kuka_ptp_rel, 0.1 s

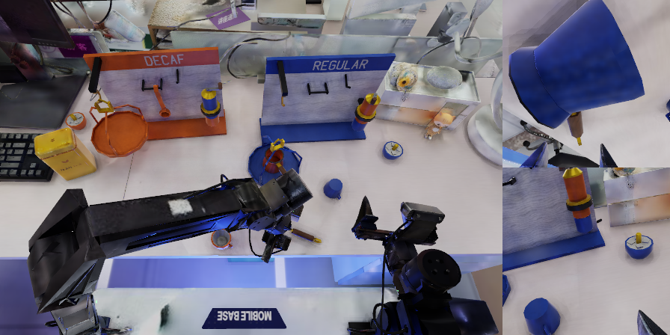R joints -1 2 1 -8 0 11, 240 -305 125, 98 -1 -20, -5 -98 -20, 87. L joints -61 111 79 -31 4 -127, 205 -110 63, 11 -42 -90, 89 -36 28, 34. Camera 0 -5 716, 48 -2 -88, 1 -100 2

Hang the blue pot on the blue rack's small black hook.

L: PTP_REL {A1 -0.01, A2 0.49, A3 -0.15, A4 0.91, A5 -0.01, A6 -0.02}
L: GRIP(33.4)
